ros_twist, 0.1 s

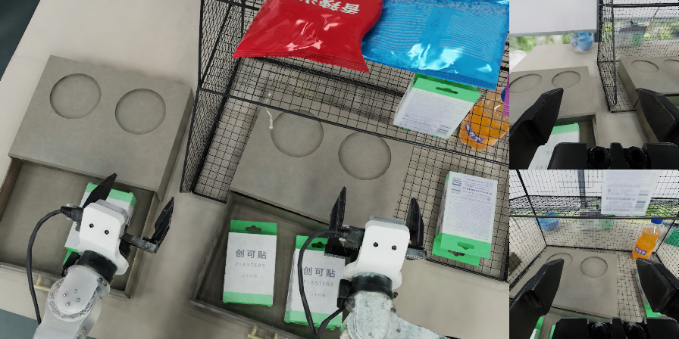R 344 -70 184, 98 8 -19, 8 -100 0, 81. L 292 231 140, 97 -13 -21, -13 -99 -1, 81. Camera 73 16 934, 34 9 -94, 26 -97 0

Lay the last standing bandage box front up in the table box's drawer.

right_twist: {linear: {x: 0.119, y: -0.052, z: 0.148}, angular: {x: 0.06, y: -0.70, z: -0.17}}
right_gripper: {position: 0.082}
left_twist: {linear: {x: 0.000, y: 0.000, z: 0.000}, angular: {x: 0.00, y: 0.00, z: 0.00}}
left_gripper: {position: 0.082}
